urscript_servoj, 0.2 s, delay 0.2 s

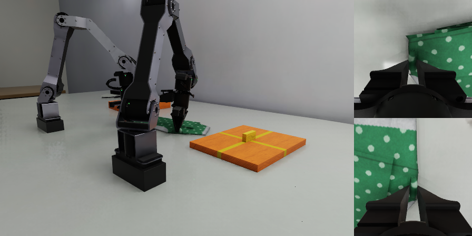R joints 25 117 71 -44 -7 -97, 308 -119 20, -5 11 -99, -85 -53 -1, 12. L joints -36 107 58 -39 2 51, 246 94 22, 1 -8 -100, 100 4 1, 12. Camera -298 -708 260, 70 68 -23, 70 -72 0
servoj([0.4440, 2.0498, 1.2419, -0.7692, -0.1293, -1.6849]) # right
rq_move(220) # right
servoj([-0.6341, 1.8597, 1.0209, -0.6762, 0.0435, 0.8830]) # left
rq_move(221) # left

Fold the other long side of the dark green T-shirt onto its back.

rq_move(255) # right
servoj([-0.6341, 1.8596, 1.0165, -0.6676, 0.0436, 0.8828]) # left
rq_move(255) # left
